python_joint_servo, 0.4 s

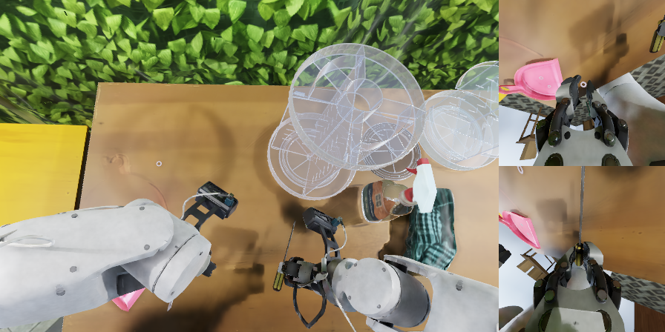R joints -109 53 107 -139 102 17 7, 266 -114 67, 11 45 -89, -29 -84 -46, 14. L joints -35 -57 17 -116 -38 39 -67, 293 62 130, -5 -9 -99, -56 -82 11, 10. Camera 299 7 720, 29 -7 -96, -1 -100 7
right.servo_j([-1.910, 0.923, 1.865, -2.432, 1.784, 0.297, 0.127])
right.gripper.move(0.014)
left.servo_j([-0.614, -0.990, 0.299, -2.032, -0.662, 0.677, -1.170])
left.gripper.move(0.010)

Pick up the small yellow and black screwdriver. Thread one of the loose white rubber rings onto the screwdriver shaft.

right.servo_j([-2.100, 0.988, 1.958, -2.412, 1.244, 0.049, -0.089])
right.gripper.move(0.000)
left.servo_j([-0.726, -0.746, 0.313, -1.966, -0.667, 0.576, -1.340])
left.gripper.move(0.008)
